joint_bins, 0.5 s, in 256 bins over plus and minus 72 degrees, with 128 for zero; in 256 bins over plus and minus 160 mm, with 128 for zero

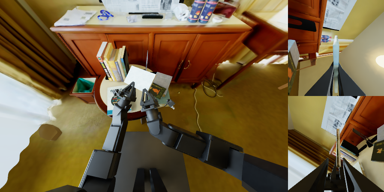R joints -7 19 67 -117 -75 -25 -48, 431 13 232, 93 27 24, 34 -39 -86, 37. L joints -9 1 -9 95 110 -26 -31, 493 82 215, 75 -44 49, -33 40 86, 8. Torso joints 175. Base. Camera 218 28 565, 49 -1 -87, 0 -100 1

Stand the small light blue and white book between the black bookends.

139 135 130 125 124 137 122 96 128 126 127 128 128 127 131 0 128 128 128 128
